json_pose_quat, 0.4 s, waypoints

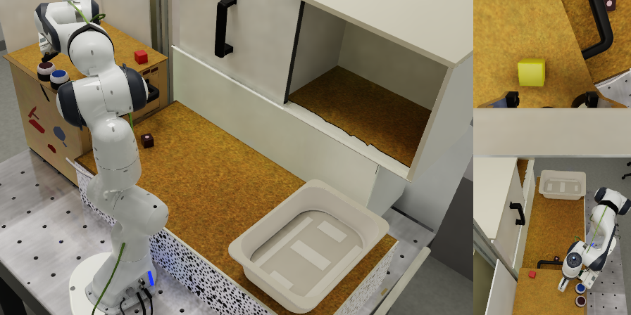R 487 -244 281, 2 -1 -100, -90 43 -2, 80. Camera -886 638 1258, 47 -59 -65, -74 -67 6
{"arm": {"position": [0.487, -0.244, 0.281], "rotation": [0.004, -0.533, 0.846, -0.009], "gripper": 0.080}}

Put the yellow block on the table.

{"arm": {"position": [0.527, -0.232, 0.280], "rotation": [0.003, -0.528, 0.849, 0.001]}}
